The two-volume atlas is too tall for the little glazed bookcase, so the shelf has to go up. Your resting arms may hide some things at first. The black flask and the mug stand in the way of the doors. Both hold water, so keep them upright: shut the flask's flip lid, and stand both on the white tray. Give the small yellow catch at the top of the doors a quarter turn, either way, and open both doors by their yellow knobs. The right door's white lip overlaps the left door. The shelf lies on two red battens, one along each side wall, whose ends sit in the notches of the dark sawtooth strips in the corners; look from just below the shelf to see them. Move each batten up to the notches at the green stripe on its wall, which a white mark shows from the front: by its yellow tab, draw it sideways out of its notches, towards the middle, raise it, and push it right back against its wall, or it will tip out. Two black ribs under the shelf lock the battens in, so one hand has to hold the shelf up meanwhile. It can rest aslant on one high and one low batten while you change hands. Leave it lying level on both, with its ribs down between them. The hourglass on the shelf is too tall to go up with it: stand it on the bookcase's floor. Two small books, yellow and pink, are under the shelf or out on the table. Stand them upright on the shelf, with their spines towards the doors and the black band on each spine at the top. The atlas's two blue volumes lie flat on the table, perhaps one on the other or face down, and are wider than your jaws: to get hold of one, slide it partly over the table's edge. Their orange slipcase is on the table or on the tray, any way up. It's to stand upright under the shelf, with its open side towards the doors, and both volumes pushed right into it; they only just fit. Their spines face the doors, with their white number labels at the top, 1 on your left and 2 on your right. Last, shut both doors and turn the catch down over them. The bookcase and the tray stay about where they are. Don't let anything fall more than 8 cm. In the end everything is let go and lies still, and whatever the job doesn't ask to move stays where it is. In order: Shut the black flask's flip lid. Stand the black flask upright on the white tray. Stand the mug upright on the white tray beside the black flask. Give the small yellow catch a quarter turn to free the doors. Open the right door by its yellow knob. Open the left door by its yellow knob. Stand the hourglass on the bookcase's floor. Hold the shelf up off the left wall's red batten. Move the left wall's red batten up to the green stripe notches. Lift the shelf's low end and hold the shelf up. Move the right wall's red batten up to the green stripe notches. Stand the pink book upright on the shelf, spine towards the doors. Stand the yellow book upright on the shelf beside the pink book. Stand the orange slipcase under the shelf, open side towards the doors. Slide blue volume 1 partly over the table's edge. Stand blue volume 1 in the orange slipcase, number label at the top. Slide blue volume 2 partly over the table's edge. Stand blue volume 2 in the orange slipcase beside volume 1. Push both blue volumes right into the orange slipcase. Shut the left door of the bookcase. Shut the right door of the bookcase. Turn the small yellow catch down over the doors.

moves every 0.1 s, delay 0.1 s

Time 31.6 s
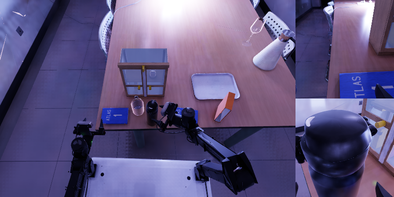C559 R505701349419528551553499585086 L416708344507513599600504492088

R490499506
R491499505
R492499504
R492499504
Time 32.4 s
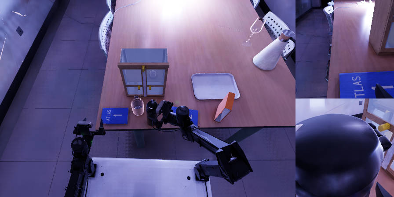C559 R500702352419528552553498585086 L416708344507513599600504492088

R499498500501500500460
R499498500501500500460
R499498500501500500460
R499498501501500500460
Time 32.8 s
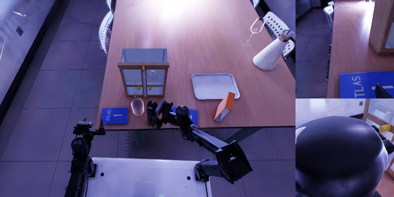C559 R499702352419528551553498585066 L416708344507513599600504492088

R499498501501500500460
R499498501501500500460
R499498501
R499498501
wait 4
R500491500
R500483500
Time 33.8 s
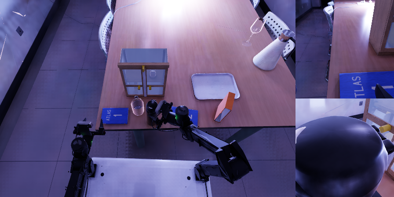C559 R499702352419529551553498585066 L416708344507513599600504492088

R501472501
R501460501503499503490
R511459509505500504490
R522467515505501503490
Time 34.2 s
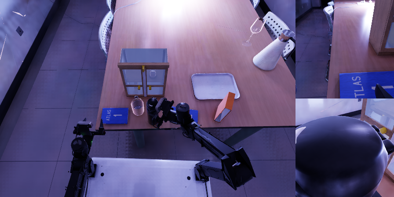C559 R501696353421531552555500584066 L416708344507513599600504492088

R517479512504501502490
R517484511504500502490
R522485514504499503490
R522485516505500502490
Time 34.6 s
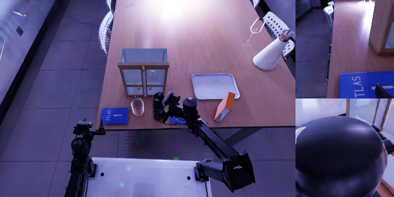C559 R510692358423531556559500581066 L416708344507513599600504492088

R522487515505501502490
R523487515505499502490
R520487514505499502490
R521486515505500502490
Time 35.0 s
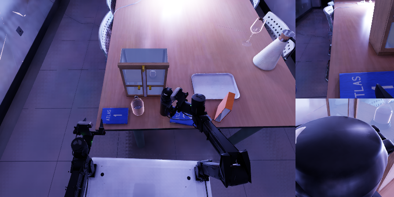C559 R519692364426531559563500578066 L416708344507513599600504492088

R523486515504499502490
R520487513504499501490
R521488514505499501490
R523488515505498502490
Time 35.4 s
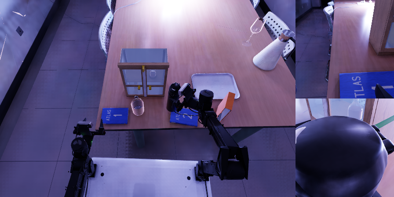C559 R530691371430531564567500574066 L416708344507513599600504492088

R521488514505499501490
R521487514505499501490
R523488515504499501490
R520488513504499501490
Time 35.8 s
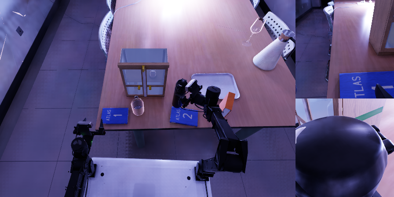C559 R540691378432530567570499572066 L416708344507513599600504492088

R521488513504499501490
R522488515504498501490
R520488512504498501490
R521489513504499501490
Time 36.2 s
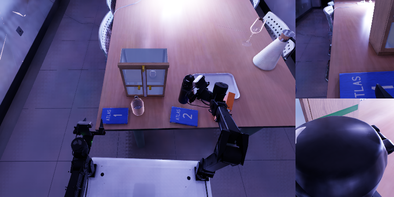C559 R552691386436531570574499568066 L416708344507513599600504492088

R522488514504499502490
R518488512504498501490
R521487513504499501490
R523487515504498501490
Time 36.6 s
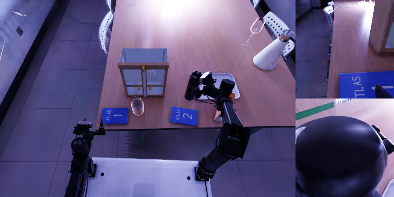C559 R563691392440531573577499564066 L416708344507513599600504492088

R519487512504498501490
R520488512504499501490
R522487514504499501490
R518487512504498501490
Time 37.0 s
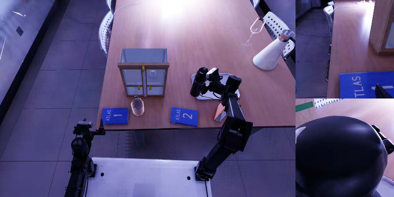C559 R573691399443531576580499560066 L416708344507513599600504492088

R521487512504498501490
R522487515504498501490
R518487512504498501490
R520486512504499501490
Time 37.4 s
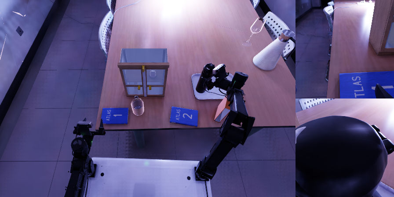C559 R584691405446531578582499557066 L416708344507513599600504492088

R522486514504499501490
R519486512504499501490
R520486512504499501490
R522485515504499501490
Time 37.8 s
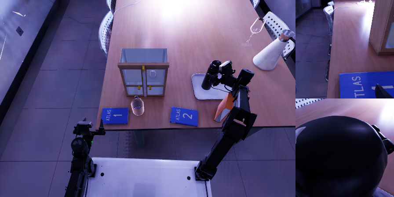C559 R594691412450531581585499553066 L416708344507513599600504492088

R518485512504498501490
R520486511504499501490
R522485514504499501490
R518485512504499501490
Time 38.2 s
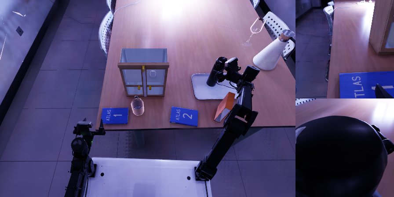C559 R604691419453530583587498549066 L416708344507513599600504492088

R520486512503499501490
R522487514503499501490
R517488510503499501490
R510497504503499501490
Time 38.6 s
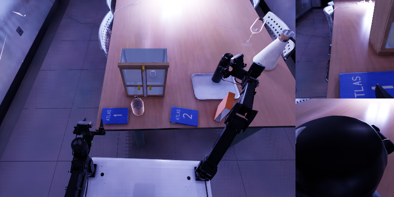C559 R614691425457530585589498546066 L416708344507513599600504492088

R503502503503498500490
R502502503504497500490
R500495501505497499490
R497490500506497499490
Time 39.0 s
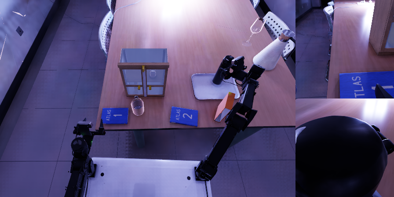C559 R618698427458531585590501544066 L416708344507513599600504492088

R496489499506496499490
R496491498505496499490
R496491498505496499490
R495491498505496500490
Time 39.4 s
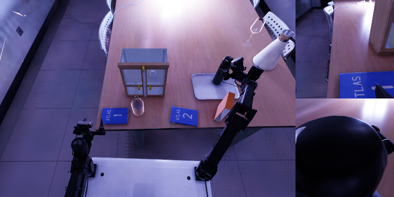C559 R618700427458531585590500544066 L416708344507513599600504492088

R495491498505497500490
R496493498504497500490
R496495498503497500490
R496496498502497500490
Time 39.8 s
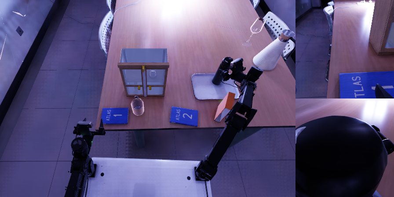C559 R618701427457529586589498545066 L416708344507513599600504492088

R496495497502497500490
R496495497
R496495497
R496495498
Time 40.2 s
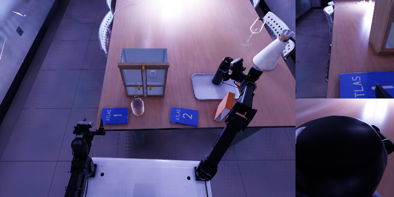C559 R618701427457528586589498545066 L416708344507513599600504492088

R497495498
R496495497
R496495497
R496495498
R496495498
R497495497
R497495497
R496495498
R496495498
R496495498
R497495497
R497495497
R496495498
R497495498
R497495498
R496495498
R496495498
R497495498
R497495498
R496495498
R497495498
R497495498501498500522
R497495498501498500522
R497496498501498501518
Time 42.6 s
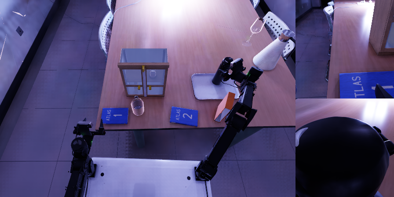C559 R618701427457528586589497546076 L416708344507513599600504492088

R498498498
R498498498
R498500497
R498500497
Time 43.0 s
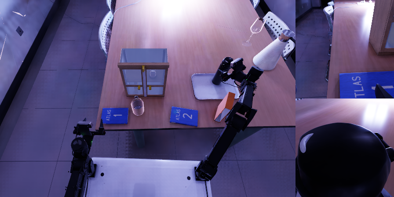C559 R618700427456527586588495547086 L416708344507513599600504492088

R503497490
R508494482
R515491472
R518489466
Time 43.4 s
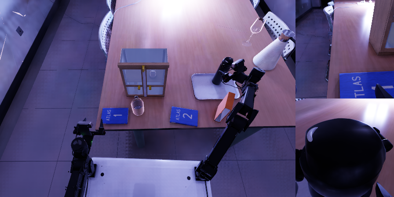C559 R620699423456527586588496547086 L416708344507513599600504492088

R511493475
R499490475497498502500
R489487470494497503500
R489486475495497503500
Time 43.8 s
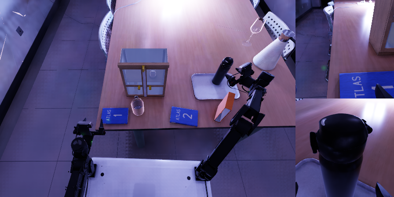C559 R623695414456528585588497547086 L416708344507513599600504492088

R482489480495498503500
R471495482494499503500
R464492483493498503500
R474492489496498501500
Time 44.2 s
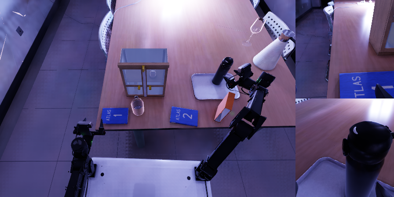C559 R618691407454531583588501548086 L416708344507513599600504492088

R476498487496500500500
R472503484495501500500
R465498483497501499500
R474497489
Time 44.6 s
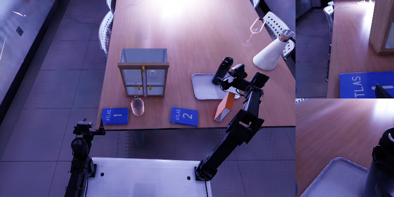C559 R604689402453535581587502550086 L416708344507513599600504492088

R477500489498502498500
R473506485497503497500
R466504483498502497500
R477502489
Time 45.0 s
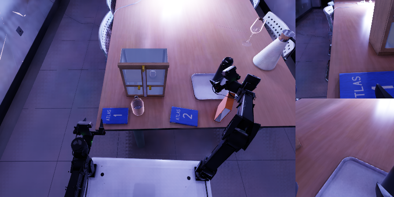C559 R593689397455538581587499549086 L416708344507513599600504492088

R479505489499503498500
R473509486498504497500
R466507484498504496500
R478504489499503498500
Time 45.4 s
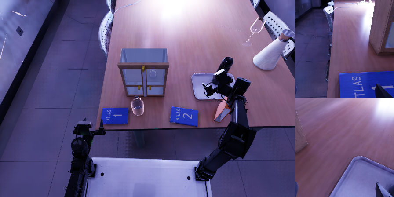C559 R582690393459540582588494547086 L416708344507513599600504492088

R480507490498504498500
R474511487497504497500
R466510484497503497500
R479507489498503498500
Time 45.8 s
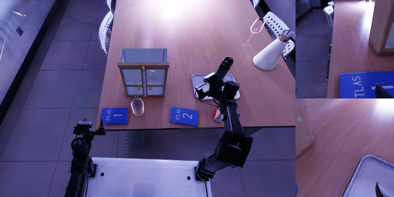C559 R571692389463543583589491544086 L416708344507513599600504492088

R480508489497504498500
R474511486496504498500
R467511484496503498500
R480509489497503498500
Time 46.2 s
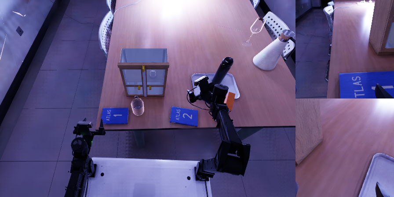C559 R560694384467546583590488543086 L416708344507513599600504492088

R480509490497503498500
R474511487496503498500
R467512484495502499500
R480510489496502499500
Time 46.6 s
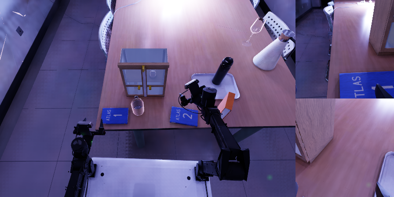C559 R549696380469549582590486542086 L416708344507513599600504492088

R480511489495502499500
R474513486494501499500
R468514483493500499500
R480512488494501499500
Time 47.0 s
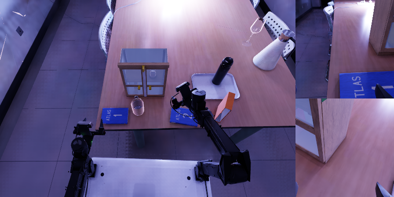C559 R538698376469552580589486543086 L416708344507513599600504492088

R480512489494500499500
R474512487494499500500
R467513485494497500500
R479511490495498499500
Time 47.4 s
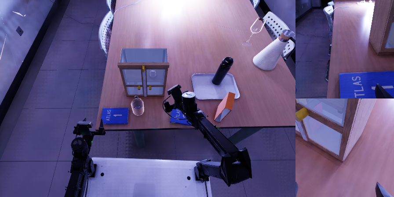C559 R527700372467556576587488547086 L416708344507513599600504492088

R480510491495498499500
R474511489494496499500
R466512486493494500500
R478511490495496500500
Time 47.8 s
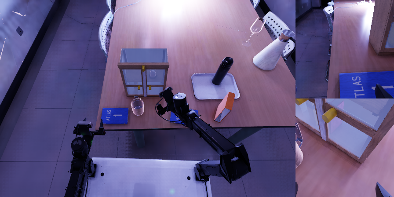C559 R518702369463558572585489552086 L416708344507513599600504492088

R478510490495495499500
R472510490495493499500
R468511487494491500500
R478510489495493500500
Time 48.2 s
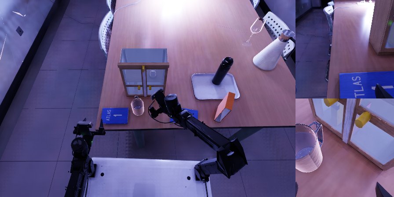C559 R506704366457561566580492560086 L416708344507513599600504492088

R482509491496494499500
R483508492496494499500
R484508492496494499500
R487508493497494499500
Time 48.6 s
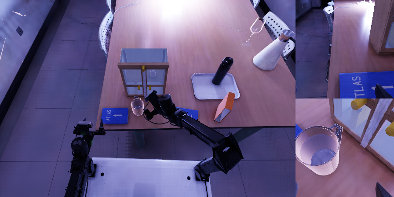C559 R497706364451563560574494567086 L416708344507513599600504492088

R490507494497495499500
R492506495497496499500
R493506495498497499500
R494507494498497499500
